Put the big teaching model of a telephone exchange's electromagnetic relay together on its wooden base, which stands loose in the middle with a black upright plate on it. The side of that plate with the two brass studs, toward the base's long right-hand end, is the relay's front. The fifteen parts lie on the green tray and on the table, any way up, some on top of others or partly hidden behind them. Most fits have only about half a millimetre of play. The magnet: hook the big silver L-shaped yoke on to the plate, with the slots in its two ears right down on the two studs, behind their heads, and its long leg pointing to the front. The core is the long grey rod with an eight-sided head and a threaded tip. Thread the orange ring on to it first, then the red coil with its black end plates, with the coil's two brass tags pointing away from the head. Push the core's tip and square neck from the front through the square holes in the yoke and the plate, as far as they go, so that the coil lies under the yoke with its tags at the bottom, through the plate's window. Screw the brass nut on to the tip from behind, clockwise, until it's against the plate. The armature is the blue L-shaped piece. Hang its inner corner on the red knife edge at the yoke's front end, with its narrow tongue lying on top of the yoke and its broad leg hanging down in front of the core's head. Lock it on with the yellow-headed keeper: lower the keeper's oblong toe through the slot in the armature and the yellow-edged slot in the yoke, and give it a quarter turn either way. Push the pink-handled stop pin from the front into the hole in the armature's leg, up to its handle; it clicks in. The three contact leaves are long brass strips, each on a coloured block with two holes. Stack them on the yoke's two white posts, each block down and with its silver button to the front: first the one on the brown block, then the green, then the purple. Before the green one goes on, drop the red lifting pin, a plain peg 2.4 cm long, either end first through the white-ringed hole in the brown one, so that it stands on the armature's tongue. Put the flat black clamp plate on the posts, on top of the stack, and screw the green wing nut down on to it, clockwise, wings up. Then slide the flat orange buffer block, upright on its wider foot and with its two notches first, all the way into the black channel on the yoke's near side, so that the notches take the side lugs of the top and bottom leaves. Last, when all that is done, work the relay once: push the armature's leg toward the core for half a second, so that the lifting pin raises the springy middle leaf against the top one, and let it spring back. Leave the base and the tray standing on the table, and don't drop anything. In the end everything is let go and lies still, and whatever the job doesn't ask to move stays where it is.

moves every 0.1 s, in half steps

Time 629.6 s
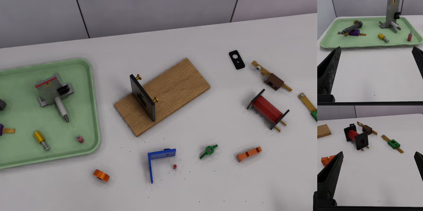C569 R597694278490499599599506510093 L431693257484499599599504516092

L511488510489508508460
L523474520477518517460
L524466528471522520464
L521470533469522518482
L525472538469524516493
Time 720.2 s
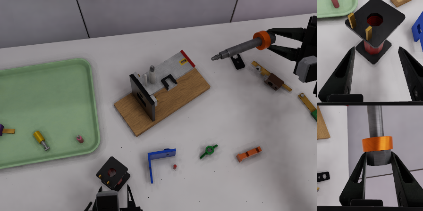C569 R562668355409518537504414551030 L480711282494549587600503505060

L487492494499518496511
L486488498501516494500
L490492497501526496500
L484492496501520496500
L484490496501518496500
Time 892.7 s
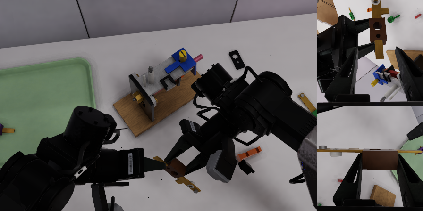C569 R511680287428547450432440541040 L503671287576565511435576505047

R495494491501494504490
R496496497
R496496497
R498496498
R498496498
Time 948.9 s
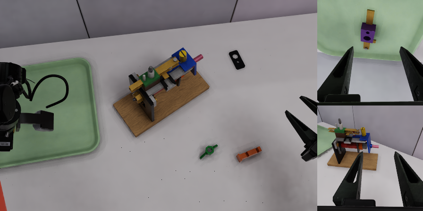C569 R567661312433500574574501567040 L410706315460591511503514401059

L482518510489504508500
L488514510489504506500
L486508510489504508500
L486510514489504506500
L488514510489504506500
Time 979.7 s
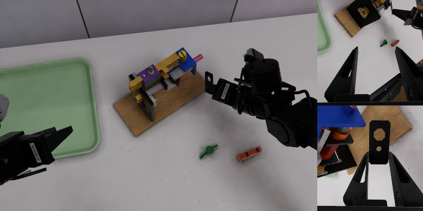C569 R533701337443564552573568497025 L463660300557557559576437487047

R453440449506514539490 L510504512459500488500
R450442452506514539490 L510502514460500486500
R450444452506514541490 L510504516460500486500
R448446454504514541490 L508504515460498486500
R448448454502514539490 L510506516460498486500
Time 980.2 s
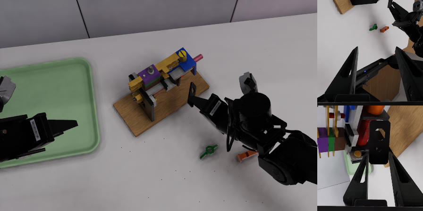C569 R521693327435544561546587486025 L466659300565566538568427511047

R446448458502514539490 L504506515475500492500
R443452459502514541490 L500508514490500499500
R441454461502514541490 L499506508
R439460463500512538490
R437460464500512538490
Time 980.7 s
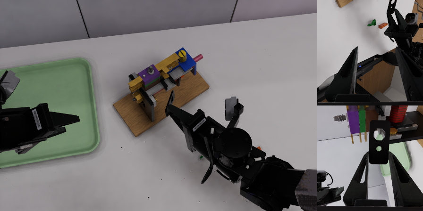C569 R508684318434523571513597480025 L466660302566568533566427517047

R434460466500514540490
R432462466500514540490
R432460468500514540490
R432462468498512540490
R432462468498512540490
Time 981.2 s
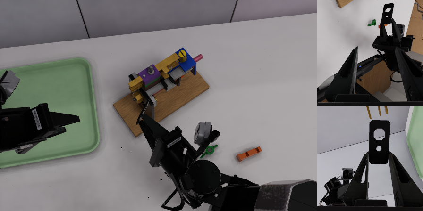C569 R493676311441504580478595479025 L466660302566568533566427517047

R434462468498514540490
R432464468498514540490
R457476479498506526490
R462480480499504522490
R466472483498510526490
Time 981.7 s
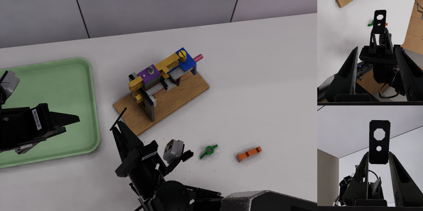C569 R481672306450493586455587481025 L466660302566568533566427517047

R461464476500508530490
R472480482499504518490
R479482489500504516490
R483476489499504518490
R482474485501504518490
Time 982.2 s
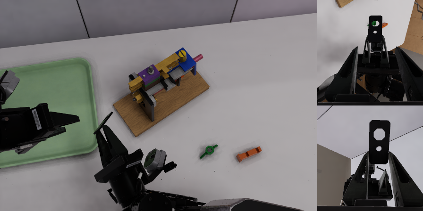C569 R475669304456488589443581483025 L466660302566568533566427517047

R486476486500502516490
R488478488500502514490
R491476491500504514490
R490476488500502514490
R490476488500502514490
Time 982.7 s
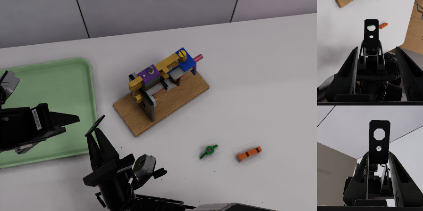C569 R471668302460485590437576484025 L466660302566568533566427517047

R495478491501502510490
R501480492501500508490
R505480495501500506490
R507478495501500506490
R507478495501500506490
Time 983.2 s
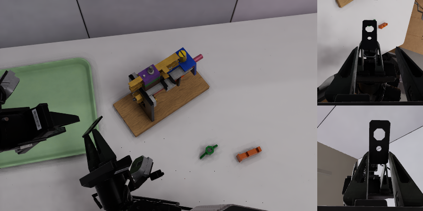C569 R470668302460485591436575485025 L466660302566568533566427517047

R505478495501500508490
R505484497
R502488498
R502492498
R502494498
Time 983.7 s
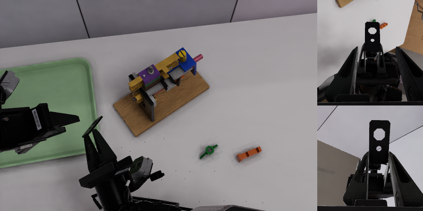C569 R471666301461484591434574485025 L466660302566568533566427517047

hold
hold
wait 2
L514514504504498501493
L525526508508496501493
L527524496506498503495
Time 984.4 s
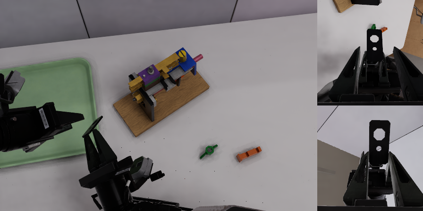C569 R471666301461483591434574485025 L468663304565567536566427517041

L523516493
L520514499
L520516503
L514512502
L510512501
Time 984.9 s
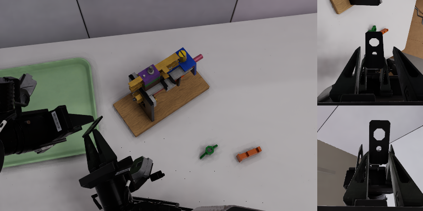C569 R471666301461483591434573485025 L472666305565567537566427515041

L510512503
L512514504
L514514504
L512514502
L508510499
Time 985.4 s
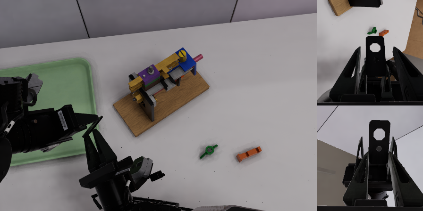C569 R471666301461483591434573485025 L474668306565566537566427515041

L504506499
L502504498498500500460
L502502498498500500460
L502502498500500500475
L502502498500500500476
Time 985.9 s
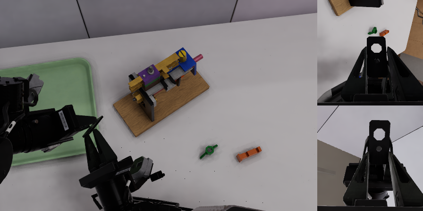C569 R471666301461484591434573485025 L474669306565567537566427515025

L502502498498500500476
L502500498498500500476
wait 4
R498500500500498500516
R498500500500498500516
R500498500500500498513
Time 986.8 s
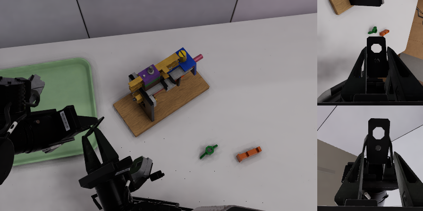C569 R471666301460483590434574485038 L474669306564567537567427516025

hold
hold
hold
hold
R511504481496500499500
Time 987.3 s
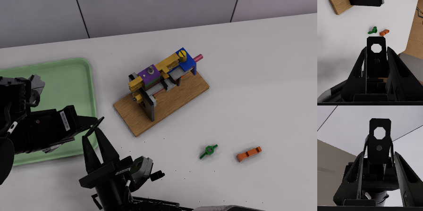C569 R471666301461484591434574485039 L474669306564567537567427516025

R518508460490498499500
R522506445488496496500
R524500447490496497500
R537488483502498484500 L510494516513510506490
R548480517517498470500 L522486530527518512490
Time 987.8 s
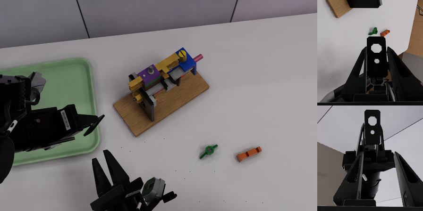C569 R477668291457491590443580481039 L475668307564566538569428509025

R558474535521500467500 L531486535530522513490
R562472533521500471500 L533486535530524515490
R559474525519498470500 L533490535530524515490
R561476523519498470500 L535492536528524514490
R564476522521500471500 L535496538528524514490
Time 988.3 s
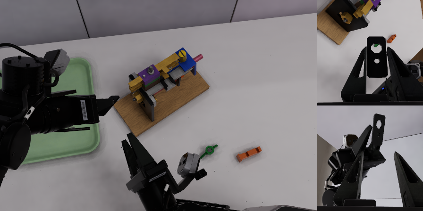C569 R489664298453489588471596496039 L482664316564563544576440474025

R564480520521500469500 L535496538529524512490
R564484516521498469500 L535500538529522512490
R567486512521498471500 L535502538528522514490
R570488508522500471500 L535506536528524514490
R570490506522500471500 L535510536528524514490
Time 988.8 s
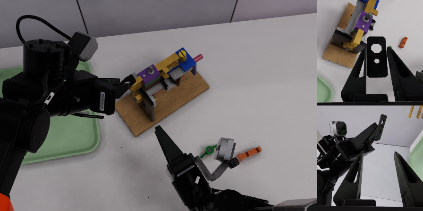C569 R504663301448487585501599515039 L489664325566559547574461445025

R570494502521498471500 L535516538526522514490
R571496500521498471500 L535518538526522514490
R573494501522500471500 L535522538528522514490
R570496502522500471500 L535524538529522512490
R568492506521500471500 L535524536529524512490
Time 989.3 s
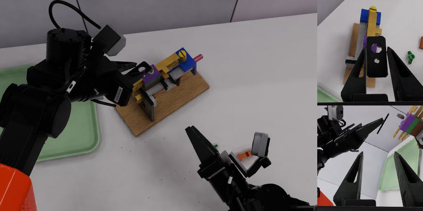C569 R519665302443488581529590534039 L496667334568554549564489424025

R568490508521500471500 L535524534526524514490
R570486508522498471500 L525516520515514508490
R570486508522498471500 L513510506
R571486511522500471500 L506504501
R570484508522500471500 L504498499
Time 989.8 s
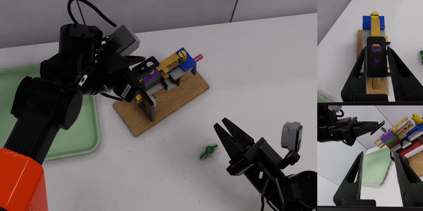C569 R534665305437491577552569550039 L499670338569554548558499418025

R569482510522502471500 L504498499
R567480510524502473500 L504498499
R567480510524500473500
R567482512522500471500
R567480512522502471500
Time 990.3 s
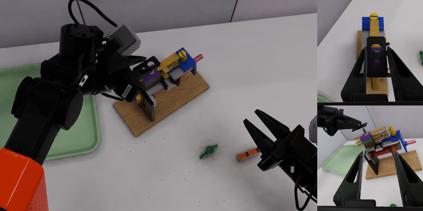C569 R549664308434496575567541562039 L500670337569553548558499418025

R565478512524502471500
R559482511522502473500
R551486512518502476500
R541488508515502482500
R523490505509502491500
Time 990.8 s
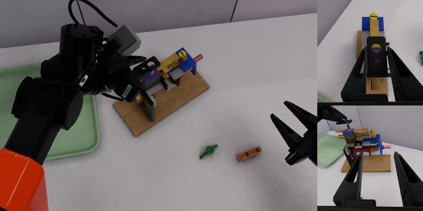C569 R561662311434498575574516566039 L500670337570553548558499418025

R518492505507500491500
R518496505508498489500
R521494505507502491500
R518496505505500491500
R516494502505500491500
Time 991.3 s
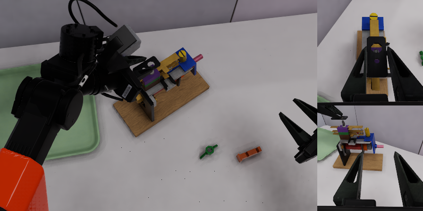C569 R565661312433500574574506567039 L500670337570553548558499418025

R516494504505500493500
R516496504507500493500
R512498504505500495500
R504498503
hold
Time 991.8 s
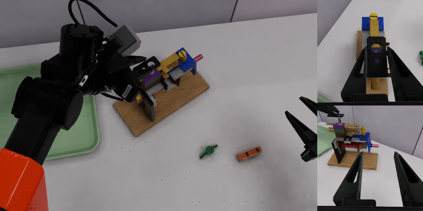C569 R567661312433500574574501567039 L500670337570553548558499418025

hold
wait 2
L496506497503500496490
L494512497505498495490
L493516495
L493508495
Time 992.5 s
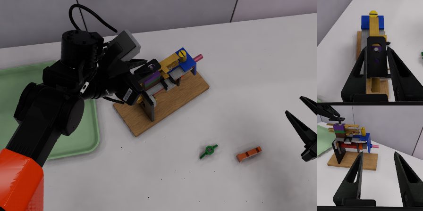C569 R567660312433500574574500567039 L500673337571551549557500418025

L494510497
L494512499
L494514499
L494514501
L492510499
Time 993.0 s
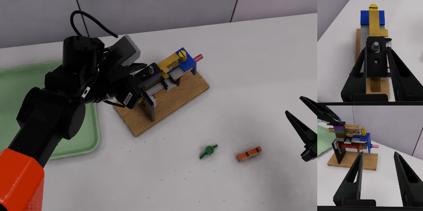C569 R567660312433500574574500567039 L500676337570551550558500418025

L492506499
L496502497
L501502496
L502504498
L502506500
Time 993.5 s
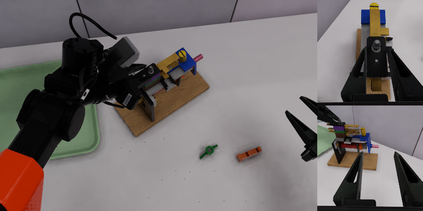C569 R567660312433500574574500567039 L500677337571550550558500418025

L500506502
L497504504
L496502501
L494502501
L498506500
L502510500
L502510500
L500508500
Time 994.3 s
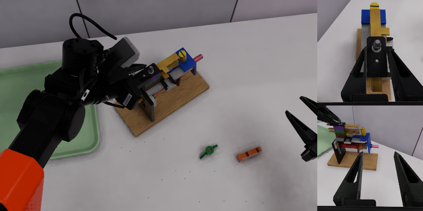C569 R567660312433500574574500567039 L500677337571550550558501418025

L500508500
L500508500
L500508500
L500508500
L500508500
L500506500
L500506500
L500506500
L500504500
L500504500
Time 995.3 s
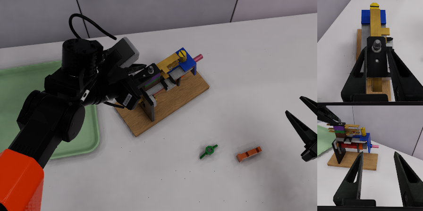C569 R567660312433500574574500567039 L500677337571549551558500418025

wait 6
L502502500498502500516
L502502500498502500516
L500502502500500502513
L498486500
L498478498
